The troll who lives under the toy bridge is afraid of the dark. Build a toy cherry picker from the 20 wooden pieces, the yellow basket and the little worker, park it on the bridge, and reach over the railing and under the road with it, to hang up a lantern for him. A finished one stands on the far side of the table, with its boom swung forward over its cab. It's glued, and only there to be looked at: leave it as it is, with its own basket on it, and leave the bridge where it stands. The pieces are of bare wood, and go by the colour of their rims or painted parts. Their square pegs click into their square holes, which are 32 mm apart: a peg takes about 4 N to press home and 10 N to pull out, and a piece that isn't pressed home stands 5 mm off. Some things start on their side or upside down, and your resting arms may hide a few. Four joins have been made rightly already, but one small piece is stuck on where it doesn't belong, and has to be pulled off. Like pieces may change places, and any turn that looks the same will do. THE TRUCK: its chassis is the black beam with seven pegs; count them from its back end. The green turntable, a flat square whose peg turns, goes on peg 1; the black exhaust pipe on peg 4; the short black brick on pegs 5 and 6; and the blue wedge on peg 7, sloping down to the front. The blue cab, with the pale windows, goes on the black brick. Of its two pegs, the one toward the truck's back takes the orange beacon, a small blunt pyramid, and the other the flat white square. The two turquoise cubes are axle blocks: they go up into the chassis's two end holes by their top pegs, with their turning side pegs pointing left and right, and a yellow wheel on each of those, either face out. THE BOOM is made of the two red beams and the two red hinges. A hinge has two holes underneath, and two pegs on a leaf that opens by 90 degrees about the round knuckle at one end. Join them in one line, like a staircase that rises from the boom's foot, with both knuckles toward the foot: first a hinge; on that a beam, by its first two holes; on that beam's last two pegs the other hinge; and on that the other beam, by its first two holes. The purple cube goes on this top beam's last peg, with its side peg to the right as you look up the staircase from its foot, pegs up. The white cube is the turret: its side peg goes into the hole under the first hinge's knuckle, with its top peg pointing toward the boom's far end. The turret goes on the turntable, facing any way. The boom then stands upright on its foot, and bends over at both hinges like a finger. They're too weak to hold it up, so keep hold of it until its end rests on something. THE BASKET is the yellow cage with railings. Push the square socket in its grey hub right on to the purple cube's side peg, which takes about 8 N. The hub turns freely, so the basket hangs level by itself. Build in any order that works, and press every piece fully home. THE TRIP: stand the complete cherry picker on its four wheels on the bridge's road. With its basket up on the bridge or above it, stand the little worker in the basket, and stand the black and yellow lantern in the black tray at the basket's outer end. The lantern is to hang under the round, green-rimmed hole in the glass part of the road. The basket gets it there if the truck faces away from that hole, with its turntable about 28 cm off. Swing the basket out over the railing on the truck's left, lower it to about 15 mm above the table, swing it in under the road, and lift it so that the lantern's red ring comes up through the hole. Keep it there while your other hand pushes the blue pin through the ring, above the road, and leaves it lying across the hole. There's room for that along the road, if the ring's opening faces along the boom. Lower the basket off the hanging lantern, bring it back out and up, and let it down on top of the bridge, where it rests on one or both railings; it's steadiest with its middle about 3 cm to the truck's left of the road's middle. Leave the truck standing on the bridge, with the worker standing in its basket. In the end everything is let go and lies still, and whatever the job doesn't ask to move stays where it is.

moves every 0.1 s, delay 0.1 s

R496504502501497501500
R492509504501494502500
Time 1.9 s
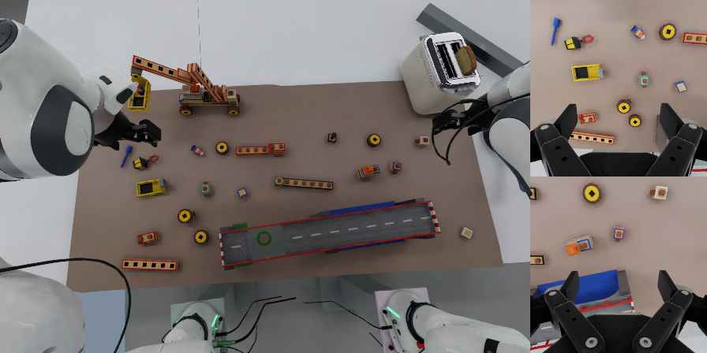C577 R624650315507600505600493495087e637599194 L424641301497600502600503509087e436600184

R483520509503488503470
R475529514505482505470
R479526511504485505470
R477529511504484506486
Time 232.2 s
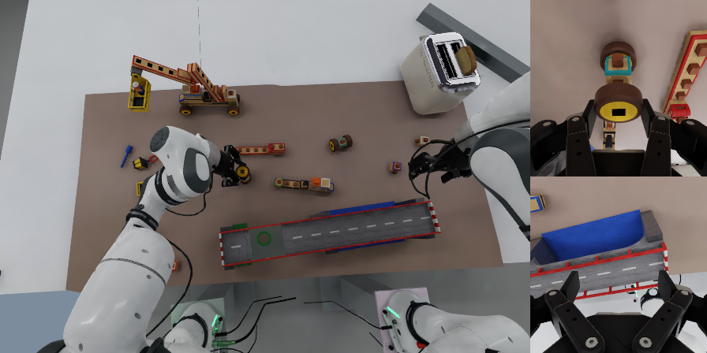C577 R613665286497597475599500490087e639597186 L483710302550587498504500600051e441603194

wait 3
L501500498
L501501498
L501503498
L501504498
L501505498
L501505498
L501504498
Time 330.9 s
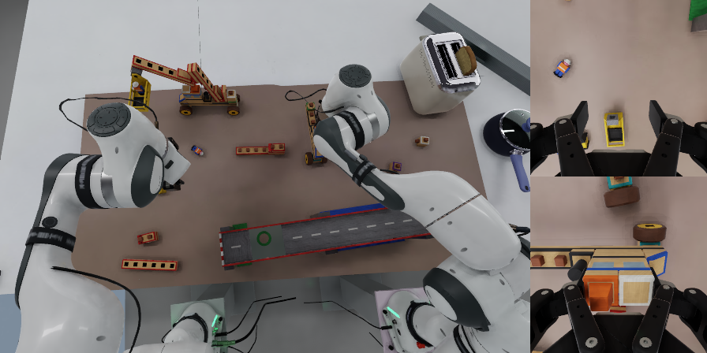C577 R550703334500600500511500401064e608626228 L438678294500600500511500401068e438598174

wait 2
R500502499
R500502499
R500502499
R500502499
R500502499
R500502499
R500502499
R500502499
R500502499
R500502499
R500502499
R500502499
R500500499
R500498499
R500496499
R500495499
R500495499
R500495499
R500495499
R500495499
R500495499
R500495499
R500495499
R500495499
R500495499
R501495499
R501496498
R501497498
R501499498
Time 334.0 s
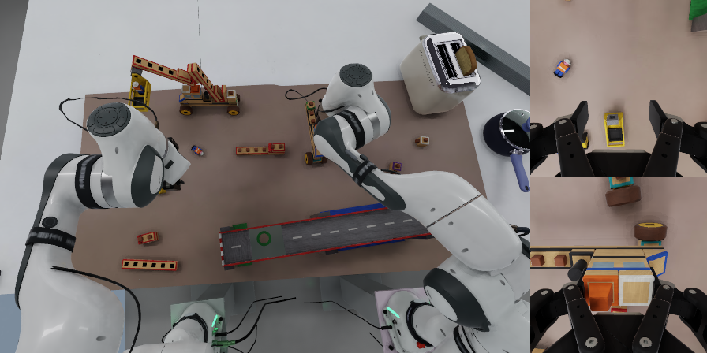C577 R550702334500600500511500401064e608626228 L438678294500600500511500401068e438598174

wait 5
R500502500
hold
R500502500
R500502500
R500502500
R500502500
R500502500
R500502500
R500502500
hold
hold
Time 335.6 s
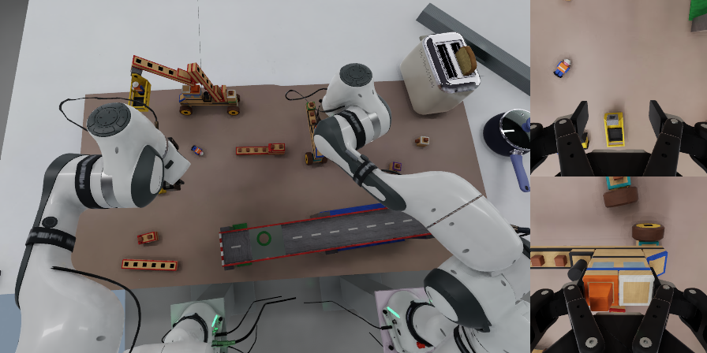C577 R550702333500600500511500401064e608625228 L438678294500600500511500401068e438598174

R500502500
R500502501
R500502501
R499502501
R499502502
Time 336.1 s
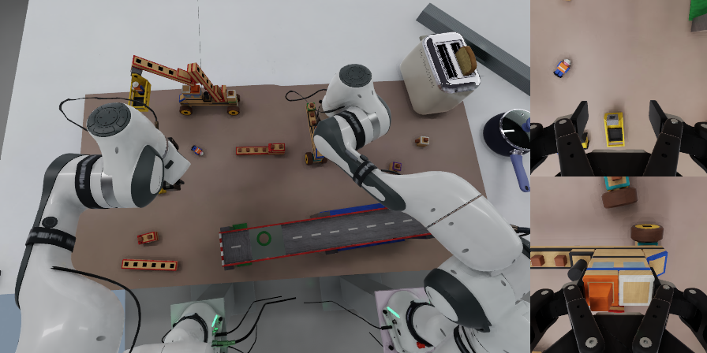C577 R551703333500600499511499401064e608625228 L438678294500600500511500401068e438598174

R499502502
R499502502
R499502502
R499502503
R499502503
R499501502
hold
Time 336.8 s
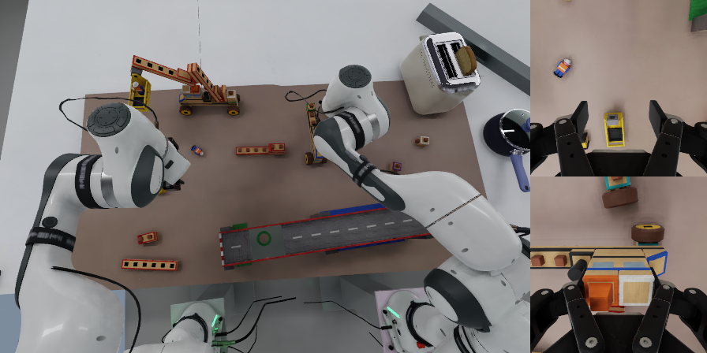C577 R551703333500600500511500401064e608625228 L438678294500600500511500401068e438598174

hold
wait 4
R500502499
R500502499
R500502499
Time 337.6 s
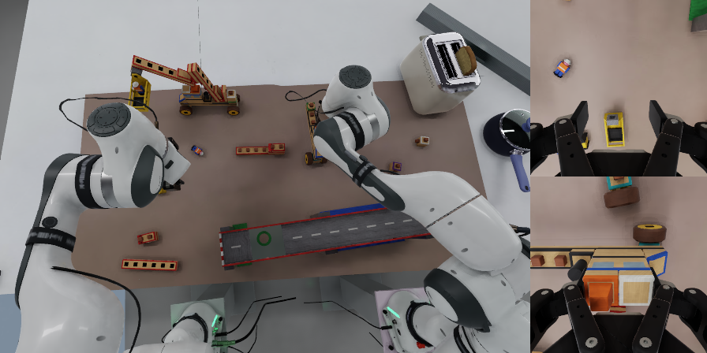C577 R551703333500600500511500401064e608625228 L438678294500600500511500401068e438598174

hold
hold
R499498501
R499497501
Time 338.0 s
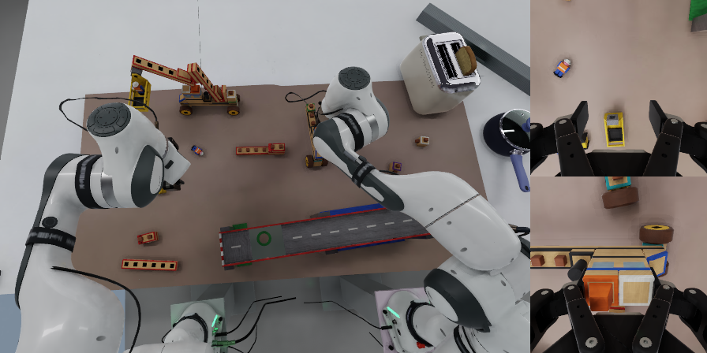C577 R551705333500600500511500401064e608625228 L438678294500600500511500401068e438598174

R499497501
R499497501
R499497501
R499497501
R499498500
R500498500
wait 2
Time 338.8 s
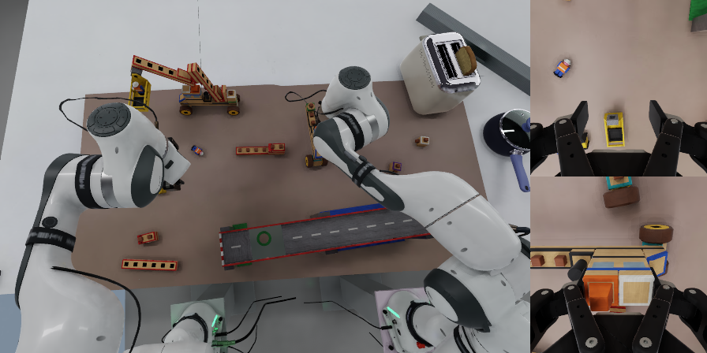C577 R550704333500600500511500401064e608625228 L438678294500600500511500401068e438598174

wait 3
R500498499
R500495499
R500494499
R501493499
R501495498
R501497498
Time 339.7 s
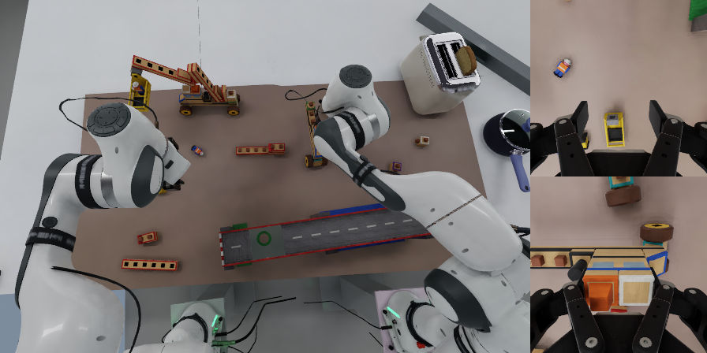C577 R550703334500600501511501401064e608625228 L438678294500600500511500401068e438598174

R501499498
R501500498
R501500498
R501500498
R501500498
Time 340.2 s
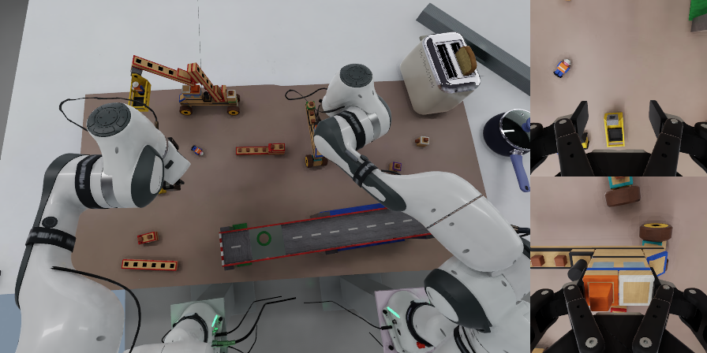C577 R550702334500600500511500401064e608625228 L438678294500600500511500401068e438598174

hold
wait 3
R500497500
R500494500
R500491500
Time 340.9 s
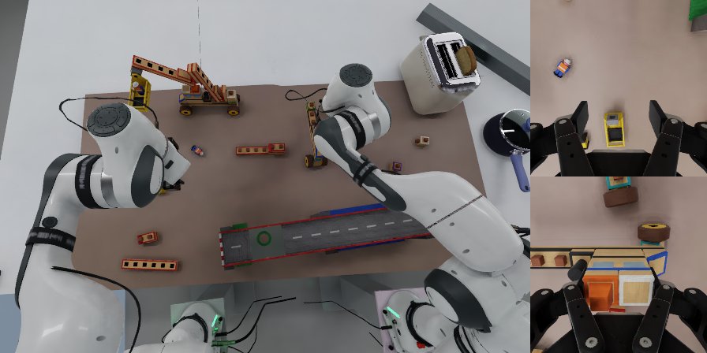C577 R550702333500600500511500401064e608625228 L438678294500600500511500401068e438598174

R500489500
R500488500
R501488500
R501492500
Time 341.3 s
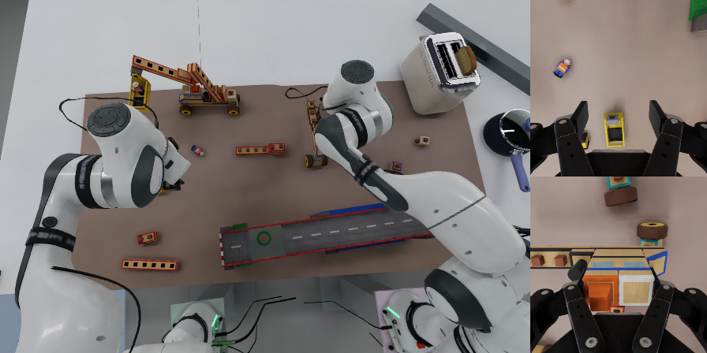C577 R550699333500600500511500401064e608625228 L438678294500600500511500401068e438598174

R501495501
hold
hold
hold
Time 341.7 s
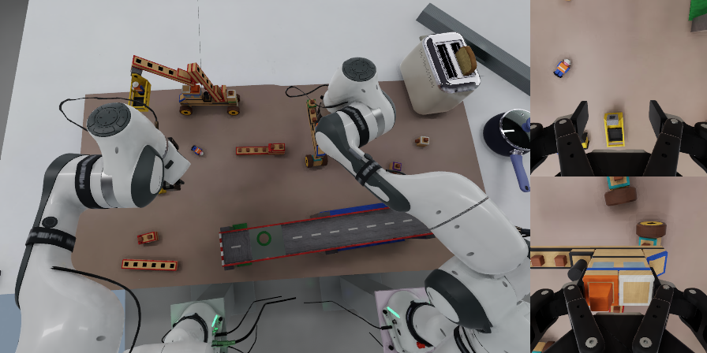C577 R550697333500600500511500401064e608625228 L438678294500600500511500401068e438598174

hold
R500502504
R500504508
R498506515499499501490
R496509522
R495510521
R492514522
R491516521500497501490
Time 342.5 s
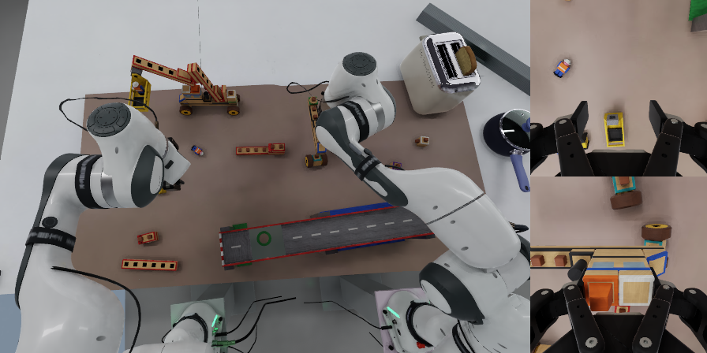C577 R551697336501600499510499400064e607629231 L438678294500600500511500401068e438598174

R491513517500497501490
R493513513500497501490
R494513509500497502490
R496513507500497502490
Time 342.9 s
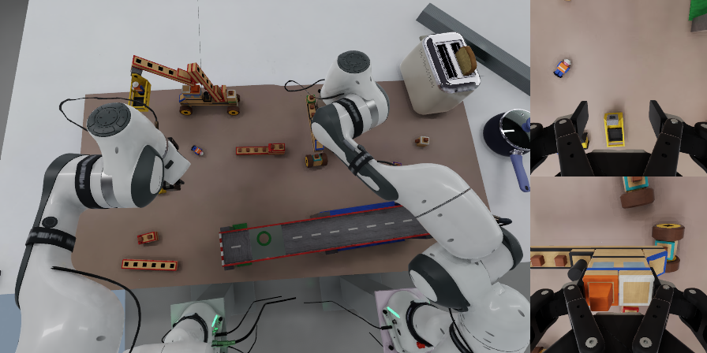C577 R550700340501600499510499400064e606634234 L438678294500600500511500401068e438598174

R496510505500497502490
R496511505500497502490
R495513505500497502490
R495512505500497502490
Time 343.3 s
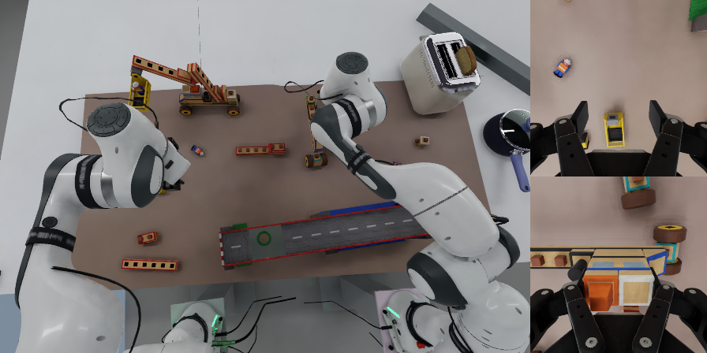C577 R550702340501600499510499400064e606635235 L438678294500600500511500401068e438598174

R495512505501497502490
R495510505501497502490
R495509505501497502490
R495508504501497502490
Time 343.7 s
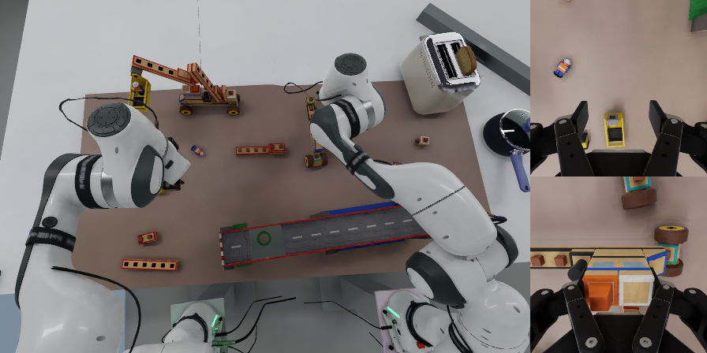C577 R550704340502600498510498401064e605635235 L438678294500600500511500401068e438598174

R495508504501497502490
R495507504501497502490
R495507504501497502490
R496507503500498502490
R497505501
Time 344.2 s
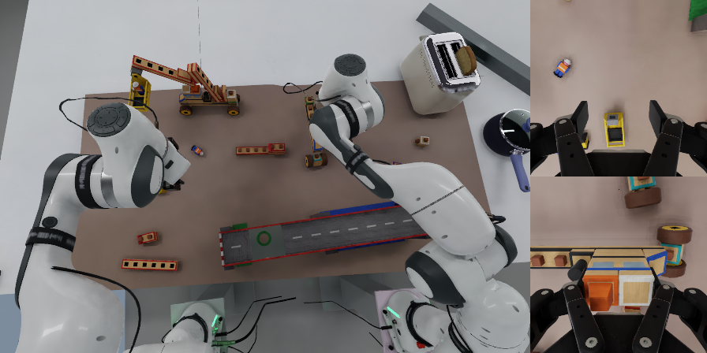C577 R549704341501600499511499401064e605636235 L438678294500600500511500401068e438598174

R499503500
hold
hold
R500498499
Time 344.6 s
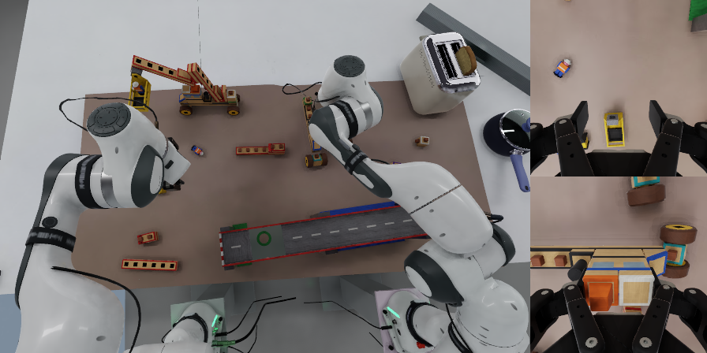C577 R549706341500600499512499401064e605636236 L438678294500600500511500401068e438598174

R500498499
R500498499
R500498499
R501498499
R501498499
R501498499
R501498499
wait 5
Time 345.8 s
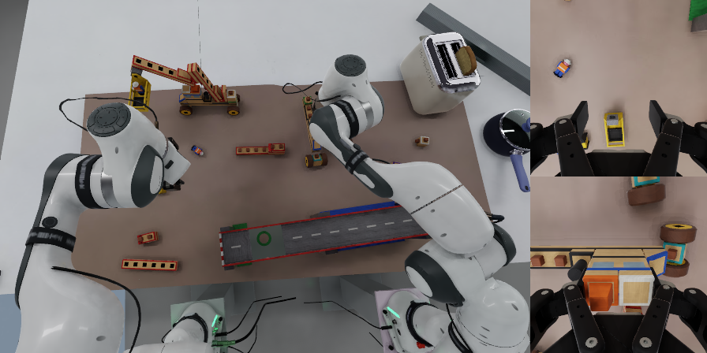C577 R549705341499600499512499401064e606636236 L438678294500600500511500401068e438598174

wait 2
R501501498
R501501497
R501501496
R501500494
R501499493
R500499493
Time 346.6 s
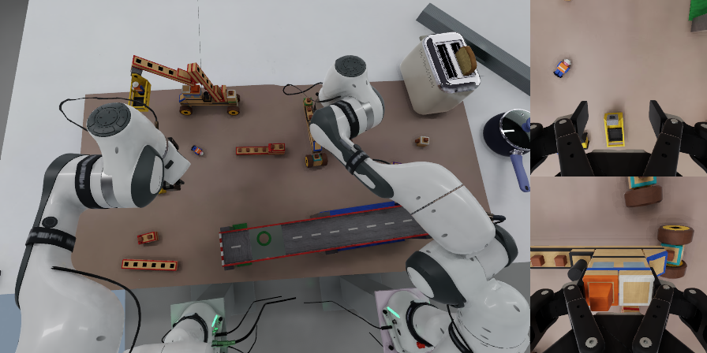C577 R549706340500600498512498401064e606635235 L438678294500600500511500401068e438598174

R499499493
R499499493
R499500493
R499500493
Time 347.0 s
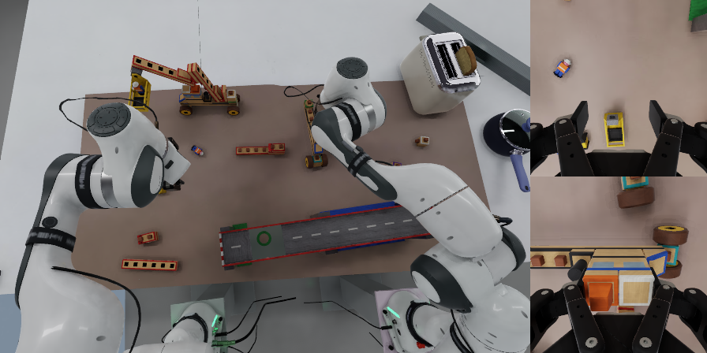C577 R550705338500600498512498401064e606633234 L438678294500600500511500401068e438598174

R499500493
R498500492
R498500492
R498500493
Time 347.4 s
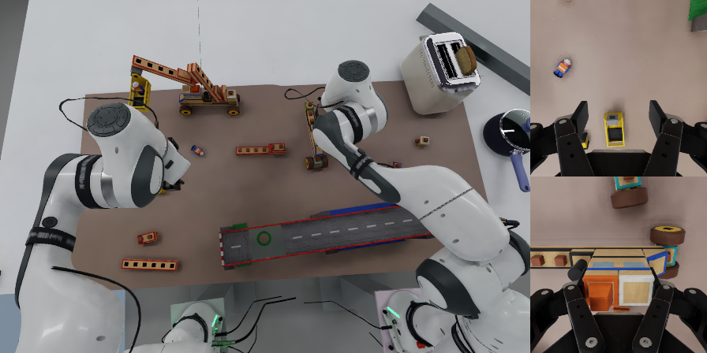C577 R550705336499600497513497401064e607630232 L438678294500600500511500401068e438598174

R498500493
R499500493
R499500494
R499500494
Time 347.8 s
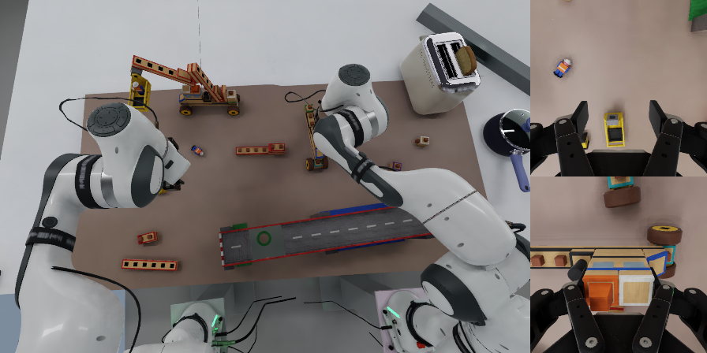C577 R551705333499600497513497401064e608627230 L438678294500600500511500401068e438598174

R498499496
R498499497
R497499499
R497500501
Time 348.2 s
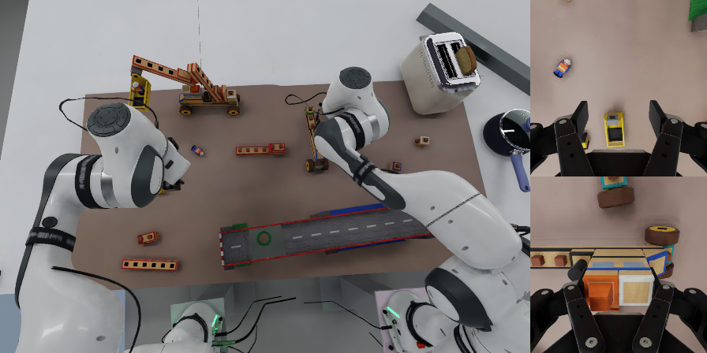C577 R551705331499600497513497401064e609625228 L438678294500600500511500401068e438598174

R497500502
R497500503
R497500503
R498500502
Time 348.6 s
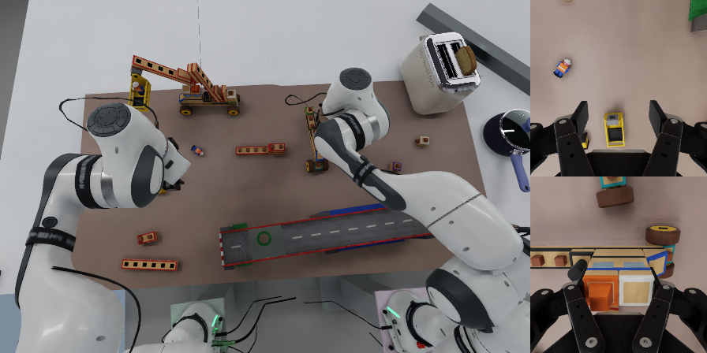C577 R551705331499600497513498401064e609625228 L438678294500600500511500401068e438598174

hold
hold
R502499501
R502499502
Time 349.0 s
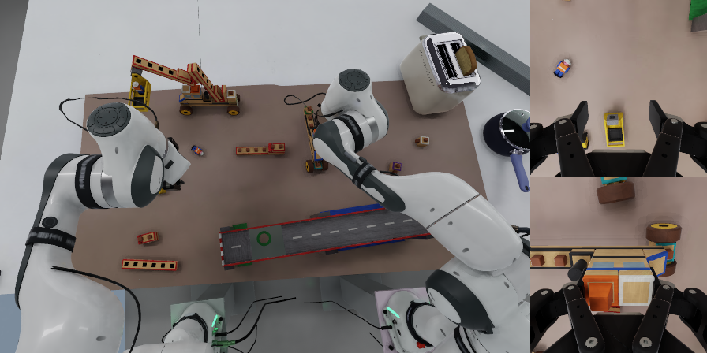C577 R550705331499600498512498401064e608625228 L438678294500600500511500401068e438598174

R502500502
R502500501
hold
hold
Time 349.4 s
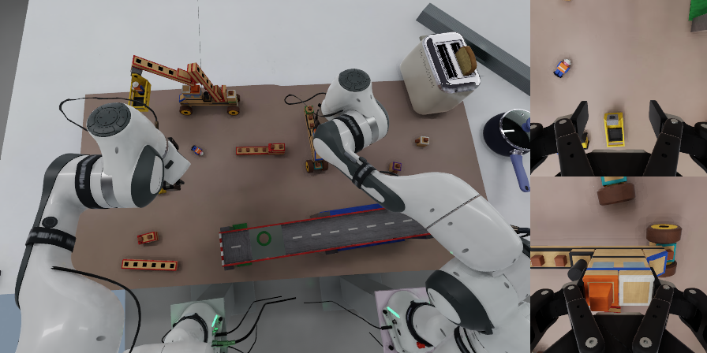C577 R550705331499600499512499401064e608625228 L438678294500600500511500401068e438598174

hold
R500498501
R500495500
R499491499500499500490
R499487498
R499488493500498500490
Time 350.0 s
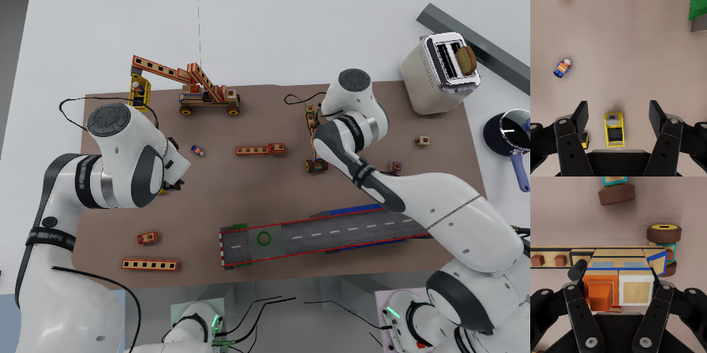C577 R550704332499600499512499401064e608624227 L438678294500600500511500401068e438598174

R500490488
R501494487
R503497485
R503499486
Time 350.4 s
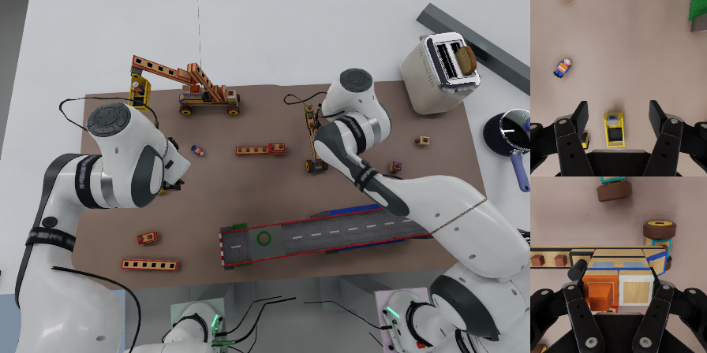C577 R549702330499600500513500401064e609622225 L438678294500600500511500401068e438598174

R503500487
R502500489
R501501491
R501501492
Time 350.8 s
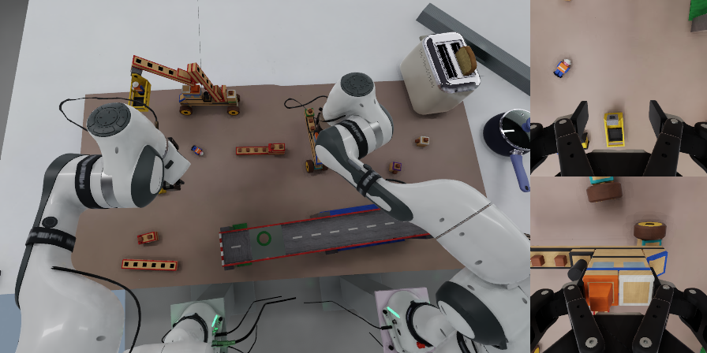C577 R550701326500600499514499401064e610620223 L438678294500600500511500401068e438598174

R501502494
R500502496
R500501498
hold
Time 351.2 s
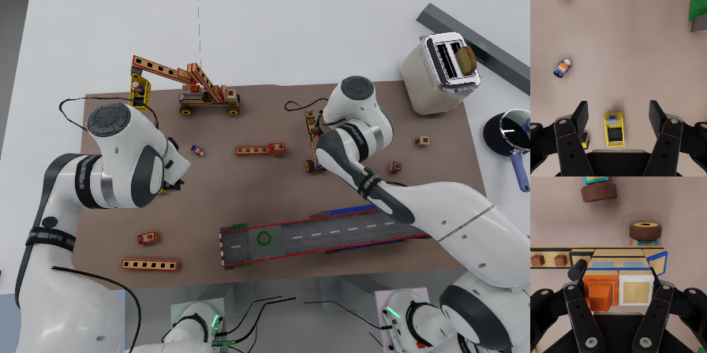C577 R550702325500600499514499401064e610619222 L438678294500600500511500401068e438598174

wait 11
R500500500
hold
R500501500
hold
R500502501
hold
hold
R500502500
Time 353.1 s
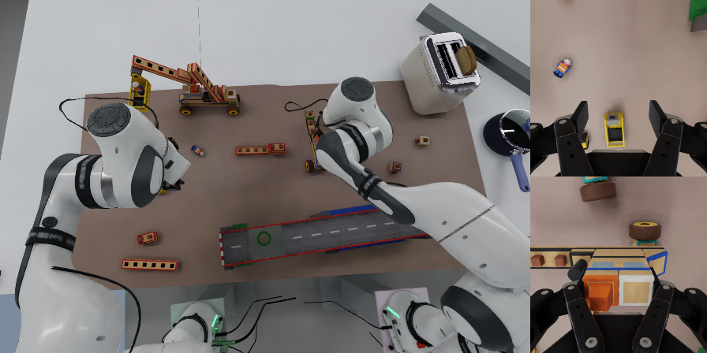C577 R550702324499600499514499401064e610618222 L438678294500600500511500401068e438598174

R499502500
R500503500
R500502500
R500502501
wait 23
R499502502
R499502502
R499502503
R499502503
R499502503
R499502504
R499502504
R499501504
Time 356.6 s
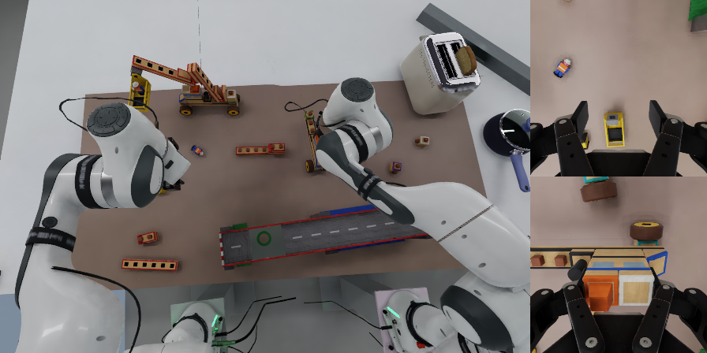C577 R550703325499600500514500401064e610619222 L438678294500600500511500401068e438598174

R499501503
R499501503
R499501502
R499501502
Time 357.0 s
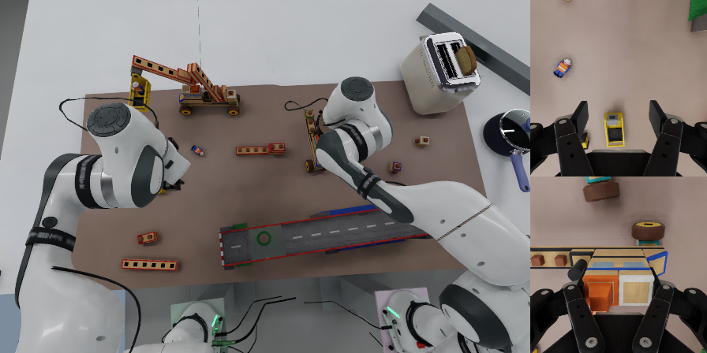C577 R550703326499600500514500401064e610619223 L438678294500600500511500401068e438598174

R499501501
hold
hold
hold
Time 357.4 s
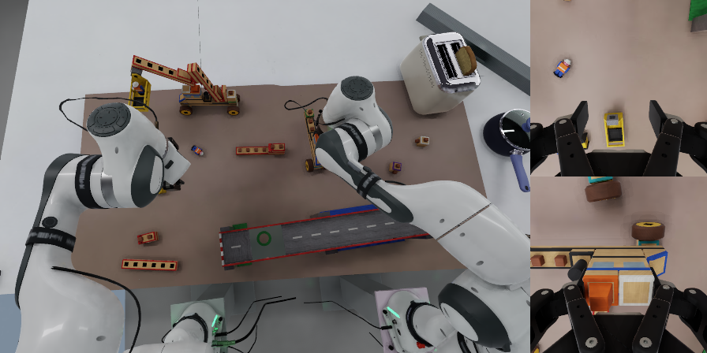C577 R550703326499600500514500401064e610619223 L438678294500600500511500401068e438598174

hold
hold
hold
hold
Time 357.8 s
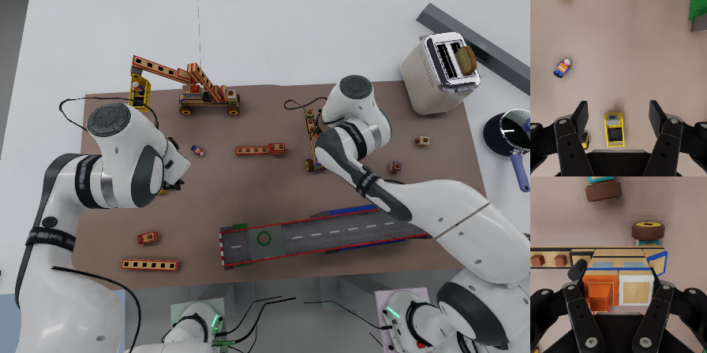C577 R550703326499600500514500401064e610620223 L438678294500600500511500401068e438598174

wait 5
R501501499
hold
hold
R502501499
R502501499
R503501499
R503501499
R503501500
R504501500
R504501500
R504501500
R504501500
R504501500
R504501500
R504501500
R504501500
R504501500
R504501500
R504501500
R504501500
R504501500
R504500500
R504500500
R504500500
R504500500
R504500500
R504500500
R504500500
R504500500
R504500500
R504500500
R504500500
R504500500
R504500500
R504500500
R504500500
R504499500
R504499500
R504499499
R504498499
R503498499
R503498499
R503498499
R503498499
R503498499
R503498499
R503498499
R503498499
R503498499
R503498499
R503498499
R503498499
R503497499
R503496499
R504496499
R504495499
R504495499
R504495499
R504495499
R504495499
R504495499
R504495499
R504495499
R504495499
R504495499
R504495499
R504494499
R504493499
R504492499
R503491500
R503491500
R503491500
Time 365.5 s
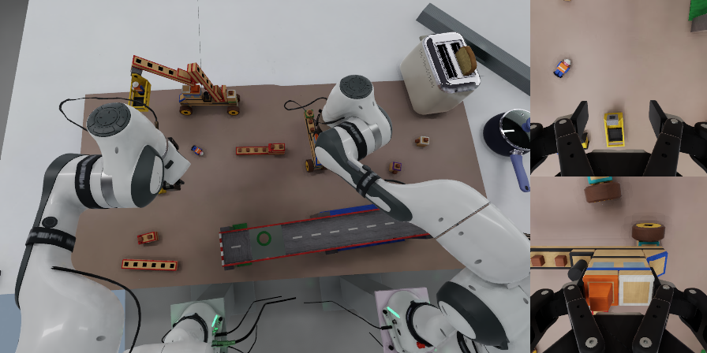C577 R550703326500600499514499401064e610620223 L438678294500600500511500401068e438598174

R502490501
R501490501
R499489501
R498489501
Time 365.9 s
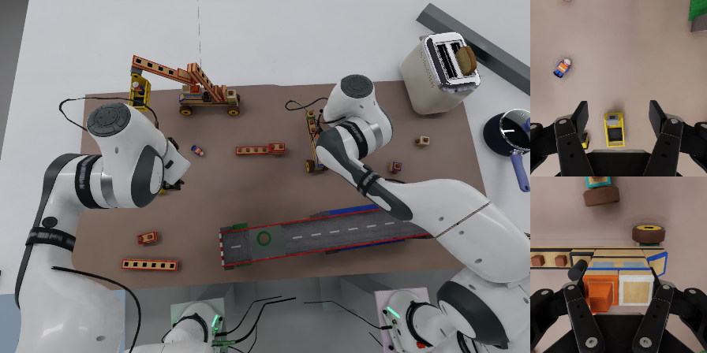C577 R551703326500600498514498401064e610620224 L438678294500600500511500401068e438598174

R498489501
R498490501
R499492500
R500496499
R500499498
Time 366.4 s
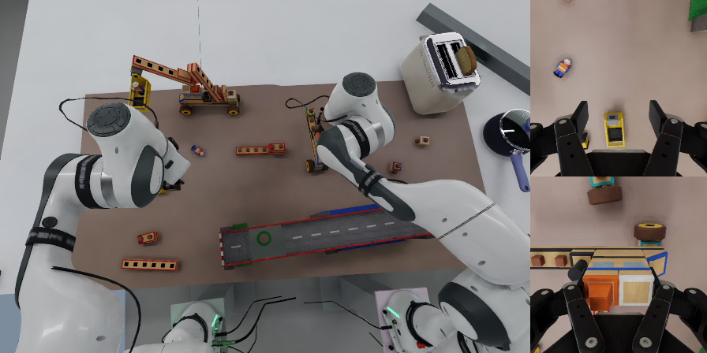C577 R551701327499600499514500401064e610619223 L438678294500600500511500401068e438598174

hold
R500502499
R499502499
R499502499
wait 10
R499502500
R499503500
R499504500
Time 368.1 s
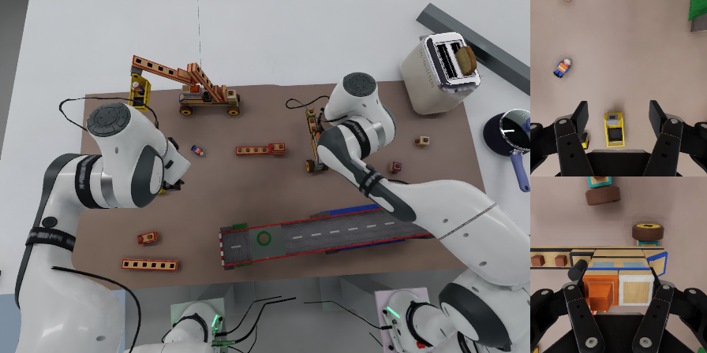C577 R551701326500600499514499401064e610619223 L438678294500600500511500401068e438598174

R499505500
R499504501
R498504501
R498502502
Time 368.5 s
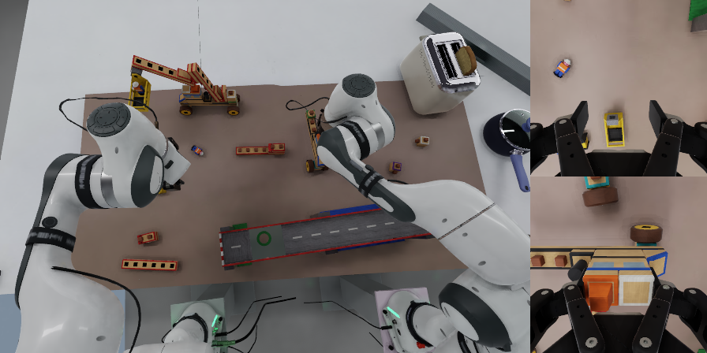C577 R551702325500600498514498401064e610619223 L438678294500600500511500401068e438598174

R498502502
R498501502
R498501502
R498500502
